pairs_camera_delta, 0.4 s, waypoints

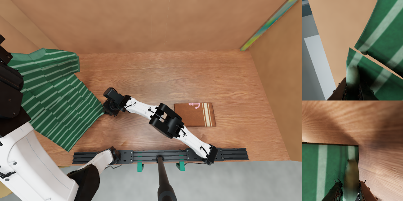R -303 75 767, -77 37 52, 61 68 41, 13. L -442 -63 244, -97 -16 18, 7 55 83, 11. Camera 782, -2 -34 -94

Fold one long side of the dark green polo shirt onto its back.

R: position x=+77 y=-48 z=-7 rotation rx=+9.3 ry=+5.8 rz=-13.3 grip=-13 | L: position x=-18 y=+94 z=+78 rotation rx=+6.4 ry=+10.2 rz=-13.5 grip=-11
